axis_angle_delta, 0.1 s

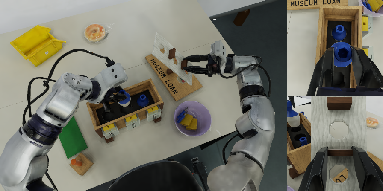R 360 -239 185, 49 85 -18, 87 -49 1, 32. L 326 -13 189, 5 -64 -77, -100 -8 0, 21. Camera 82 8 688, 40 -14 -91, -34 -94 0

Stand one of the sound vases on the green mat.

right position: 0.0 0.0 0.0; rotation: 0.17 0.06 0.98 0.1; gripper: 0.0
left position: 0.2 0.0 0.5; rotation: -0.64 -0.62 0.45 0.8; gripper: 1.5
